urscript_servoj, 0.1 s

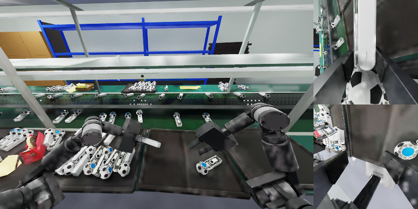R joints 150 -86 68 96 64 -114 -116, 468 -193 191, 10 59 -80, -4 -81 -59, 63. L joints -130 -84 141 -104 -38 77 57, 557 72 157, 32 -62 -72, -74 31 -60, 29. Torso joints 502. Base. Camera 138 -2 637, 87 0 -49, -1 -100 -2
servoj([2.6234, -1.4983, 1.1821, 1.6763, 1.1177, -1.9951, -2.0207]) # right
rq_move(68) # right
servoj([-2.2610, -1.4664, 2.4572, -1.8209, -0.6687, 1.3451, 0.9970]) # left
rq_move(168) # left
set_torso([0.502])
set_base([0.000, 0.000, 0.0000])

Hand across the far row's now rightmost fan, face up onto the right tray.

servoj([2.6145, -1.5472, 1.1501, 1.6869, 1.1136, -1.9287, -2.1458]) # right
rq_move(67) # right
servoj([-2.2574, -1.4736, 2.4589, -1.7573, -0.8261, 1.2469, 1.3052]) # left
rq_move(255) # left
set_base([0.000, 0.000, 0.0005])
